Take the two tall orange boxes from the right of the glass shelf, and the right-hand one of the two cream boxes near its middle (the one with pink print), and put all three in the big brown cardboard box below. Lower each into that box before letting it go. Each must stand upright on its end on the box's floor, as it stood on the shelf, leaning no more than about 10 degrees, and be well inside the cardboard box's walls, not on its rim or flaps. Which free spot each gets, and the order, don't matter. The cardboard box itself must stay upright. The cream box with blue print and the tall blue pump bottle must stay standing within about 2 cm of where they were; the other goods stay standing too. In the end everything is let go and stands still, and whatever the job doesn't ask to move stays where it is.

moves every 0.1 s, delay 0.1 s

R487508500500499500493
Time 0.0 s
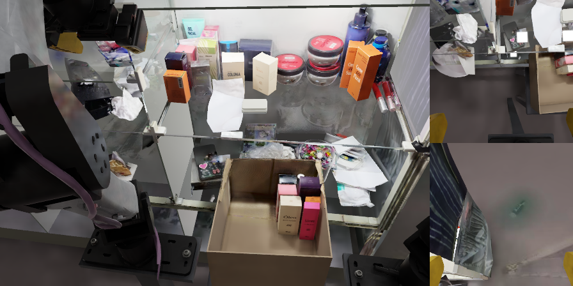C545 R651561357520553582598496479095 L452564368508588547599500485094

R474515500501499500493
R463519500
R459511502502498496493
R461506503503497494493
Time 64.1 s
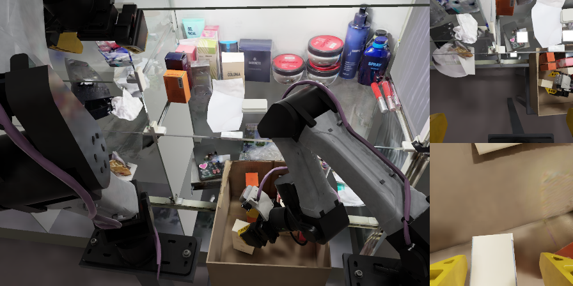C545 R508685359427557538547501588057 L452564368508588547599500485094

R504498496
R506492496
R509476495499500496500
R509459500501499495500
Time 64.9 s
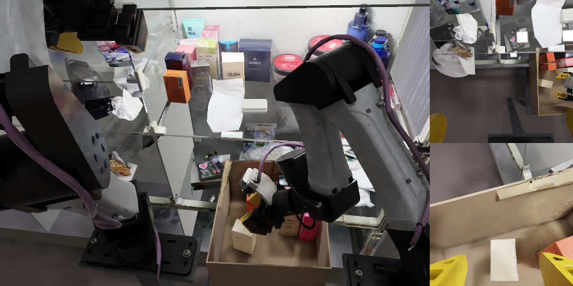C545 R509655360431561538543493590062 L452564368508588547599500485094

R532453487493498483519
R539458483490499485515
R542456482490499487522
R541455479490499488515
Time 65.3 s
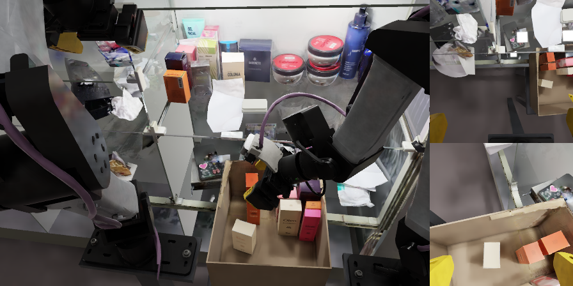C545 R516638360436566539543489590085 L452564368508588547599500485094

R527472480490497491508
R515488483491496494500
R508503484491496496500
R505503489494497497500
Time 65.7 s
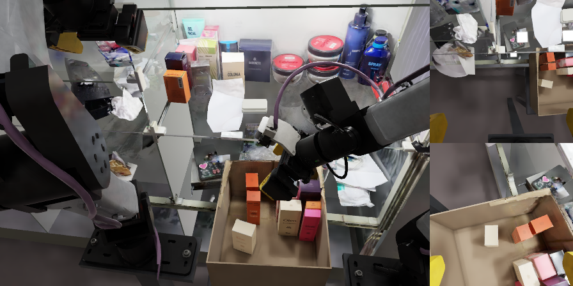C545 R522631356441573534541491591093 L452564368508588547599500485094

R502498496497498500500
R501495499
R499494501
R498493503
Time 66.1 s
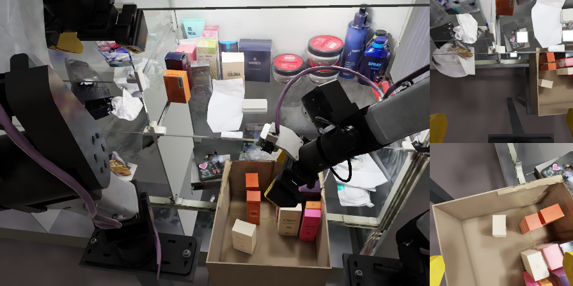C545 R523632354441575530540494591093 L452564368508588547599500485094

R498494503
R498495503
R499497502
R499497501
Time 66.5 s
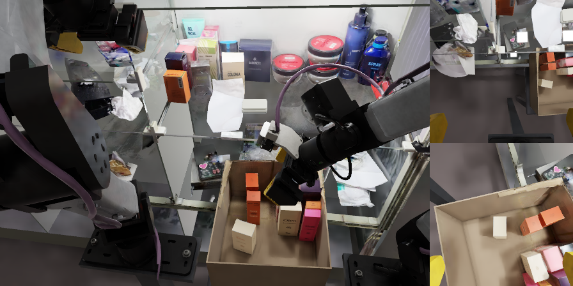C545 R523631355440574530540494592093 L452564368508588547599500485094

R499497501
R500498501
hold
hold
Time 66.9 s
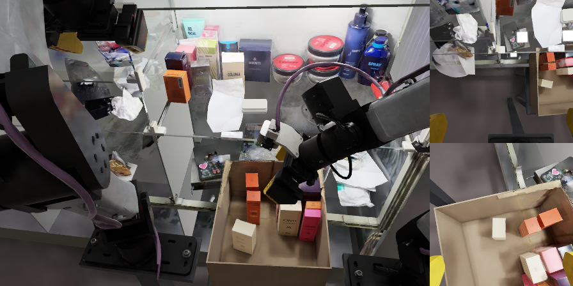C545 R523631355440574531540494592093 L452564368508588547599500485094

hold
hold
hold
hold
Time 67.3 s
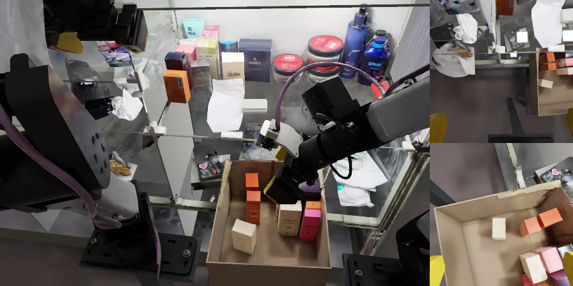C545 R523631355440574531540494592093 L452564368508588547599500485094

hold
hold
hold
hold
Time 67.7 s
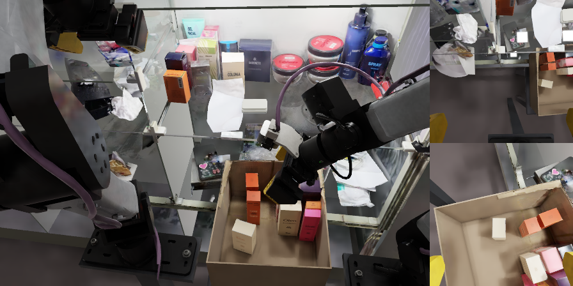C545 R523631355440574531540494592093 L452564368508588547599500485094

hold
hold
hold
hold
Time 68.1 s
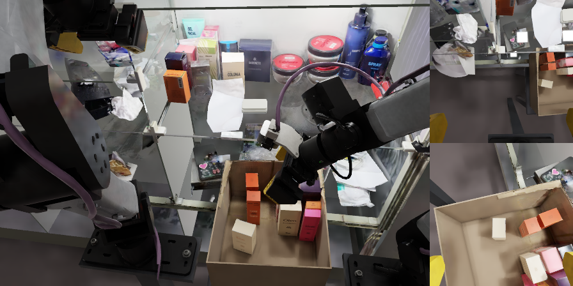C545 R523631355440574531540494592093 L452564368508588547599500485094

done
